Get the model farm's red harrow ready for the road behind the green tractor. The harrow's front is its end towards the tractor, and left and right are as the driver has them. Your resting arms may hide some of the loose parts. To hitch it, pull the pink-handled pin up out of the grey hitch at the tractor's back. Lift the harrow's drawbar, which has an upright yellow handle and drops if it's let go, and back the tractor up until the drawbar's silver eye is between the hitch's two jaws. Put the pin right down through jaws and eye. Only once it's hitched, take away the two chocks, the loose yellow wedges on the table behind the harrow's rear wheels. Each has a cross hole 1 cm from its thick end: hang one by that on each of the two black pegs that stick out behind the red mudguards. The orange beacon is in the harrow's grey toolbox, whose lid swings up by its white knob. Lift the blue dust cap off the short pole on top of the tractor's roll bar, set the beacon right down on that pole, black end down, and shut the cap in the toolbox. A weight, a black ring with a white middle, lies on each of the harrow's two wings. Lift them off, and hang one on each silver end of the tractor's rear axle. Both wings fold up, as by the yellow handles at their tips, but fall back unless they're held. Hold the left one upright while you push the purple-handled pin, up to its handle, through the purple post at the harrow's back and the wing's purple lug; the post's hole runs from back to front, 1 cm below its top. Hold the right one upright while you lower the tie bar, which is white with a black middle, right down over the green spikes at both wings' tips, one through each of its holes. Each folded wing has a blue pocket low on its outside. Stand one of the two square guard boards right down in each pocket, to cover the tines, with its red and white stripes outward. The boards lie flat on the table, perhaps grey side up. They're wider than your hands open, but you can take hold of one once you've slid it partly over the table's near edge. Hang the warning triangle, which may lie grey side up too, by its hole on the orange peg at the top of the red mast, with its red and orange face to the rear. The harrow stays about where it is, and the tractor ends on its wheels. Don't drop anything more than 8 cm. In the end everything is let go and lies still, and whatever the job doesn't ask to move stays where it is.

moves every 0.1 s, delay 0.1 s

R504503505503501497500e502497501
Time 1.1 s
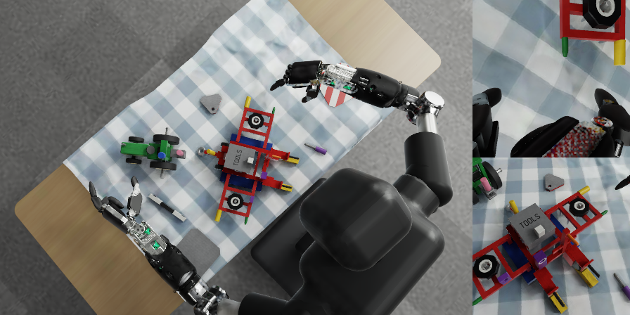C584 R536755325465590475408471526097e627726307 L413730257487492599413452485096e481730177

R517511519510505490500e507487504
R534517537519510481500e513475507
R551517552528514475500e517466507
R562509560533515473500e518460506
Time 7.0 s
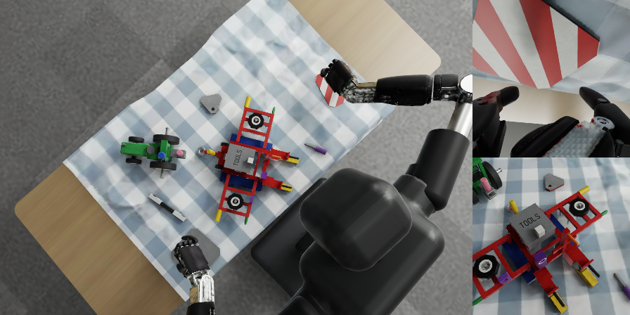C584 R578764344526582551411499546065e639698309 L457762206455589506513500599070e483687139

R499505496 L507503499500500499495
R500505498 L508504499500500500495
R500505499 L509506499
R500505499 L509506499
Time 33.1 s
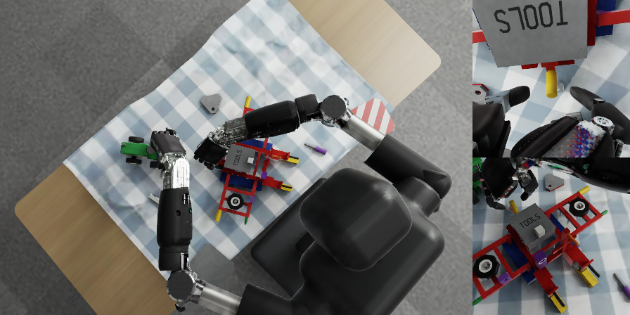C584 R480755280485598511462505408043e557705300 L445740281464593503508500600079e468692200

hold
hold
hold
hold
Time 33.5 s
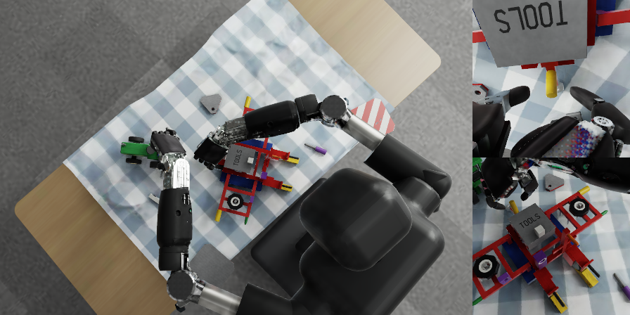C584 R480755280485598511462505408043e557705300 L445741281464593503508500600079e468692200

hold
R499503500500500499483 L500502501500500500489
R497505501501499499483 L500504501500500500489
R497506501501499500493 L502506501500500500495
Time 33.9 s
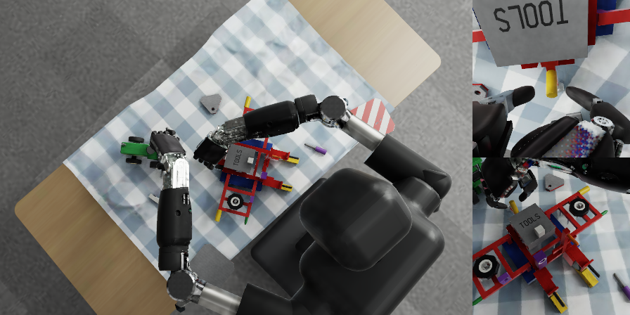C584 R480756280486598511462505408029e556705300 L444741281464593503508500600076e468692200

R497505501 L502507500
R497505501 L502506500
R498506500 L502506501
R499506500e496496497 L502506501
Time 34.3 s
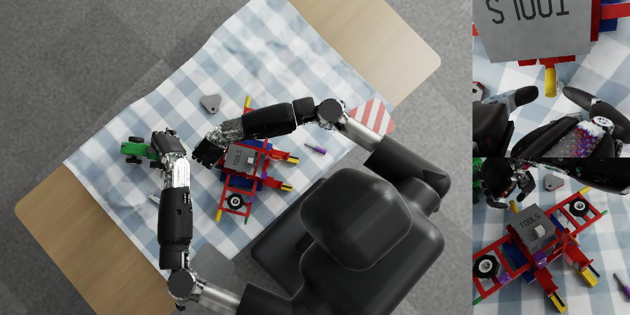C584 R478757281485598512463506407025e555706298 L445743281463593503508500600073e469693200

R499505500e496494497 L501505500
R498502502 L501505500
R498503501 L501505500
R497503501 L501505500
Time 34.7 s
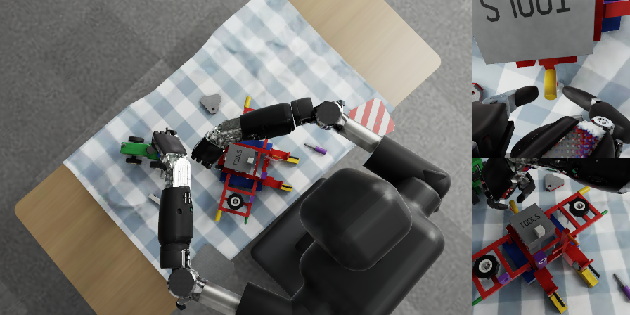C584 R478759281486598512463506407025e554705297 L445744281463593503508500600073e469694201

R497504501 L500505500
R498504501 L501506500
R498504501 L501506500
R498504501 L501506500
